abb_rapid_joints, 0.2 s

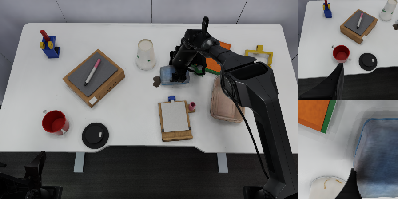R joints 20 154 -116 17 52 97, 463 -83 51, 0 25 -97, -100 -5 -1, 68. L joints 1 -3 -28 -4 72 3, 90 288 355, 76 -8 -64, -8 -100 3, 100. Camera 10 -2 857, 39 2 -92, 1 -100 -1
T_ROB_R: MoveAbsJ [20.4,153.7,-116.5,17.0,52.5,96.9], vmax, fine, tool0;
T_ROB_R: g_MoveTo 67.8;
T_ROB_L: MoveAbsJ [0.8,-3.0,-28.0,-3.5,72.2,2.6], vmax, fine, tool0;
T_ROB_L: g_MoveTo 99.8;

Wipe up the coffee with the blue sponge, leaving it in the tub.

T_ROB_R: MoveAbsJ [22.3,159.9,-122.8,18.9,50.9,104.2], vmax, fine, tool0;
T_ROB_R: g_MoveTo 61.1;
